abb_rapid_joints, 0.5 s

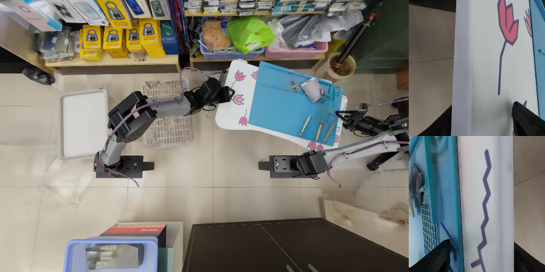R joints -69 144 88 -71 -52 -58, 238 -644 449, 60 63 -49, -15 -52 -84, 45. L joints -56 134 84 15 4 -57, 330 -107 504, 40 -72 -57, -19 -68 71, 45. Camera 0 -1 1296, 16 1 -99, 0 -100 -1
T_ROB_R: MoveAbsJ [-68.6,143.7,88.2,-71.3,-51.7,-58.2], vmax, fine, tool0;
T_ROB_R: g_MoveTo 45.1;
T_ROB_L: MoveAbsJ [-55.8,134.3,84.0,15.4,3.8,-57.3], vmax, fine, tool0;
T_ROB_L: g_MoveTo 44.7;

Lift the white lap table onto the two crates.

T_ROB_R: MoveAbsJ [-68.1,139.0,89.3,-75.8,-52.6,-58.1], vmax, fine, tool0;
T_ROB_R: g_MoveTo 0.4;
T_ROB_L: MoveAbsJ [-55.5,133.1,84.6,17.4,4.1,-58.4], vmax, fine, tool0;
T_ROB_L: g_MoveTo 2.9;
